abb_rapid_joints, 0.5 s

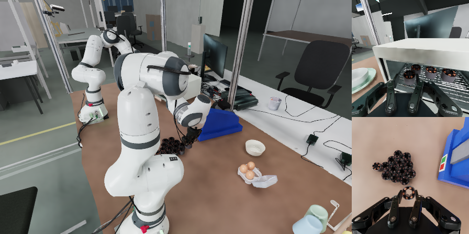R joints 73 4 -39 -146 36 153 -94, 381 -246 104, -2 27 -96, 99 13 2, 44. L joints 44 38 -43 -131 155 116 -148, 675 604 110, 87 40 -29, 42 -91 1, 56. Camera -126 -927 853, 43 71 -55, 86 -52 0
T_ROB_R: MoveAbsJ [73.2,3.9,-39.0,-146.5,36.3,153.5,-94.4], vmax, fine, tool0;
T_ROB_R: g_MoveTo 43.5;
T_ROB_L: MoveAbsJ [44.0,38.0,-43.4,-130.8,155.2,115.8,-147.8], vmax, fine, tool0;
T_ROB_L: g_MoveTo 56.2;

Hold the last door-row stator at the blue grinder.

T_ROB_R: MoveAbsJ [70.0,3.5,-39.2,-149.2,38.8,149.3,-114.1], vmax, fine, tool0;
T_ROB_R: g_MoveTo 3.0;
T_ROB_L: MoveAbsJ [40.4,42.0,-39.6,-126.0,157.0,116.6,-147.3], vmax, fine, tool0;
T_ROB_L: g_MoveTo 56.5;
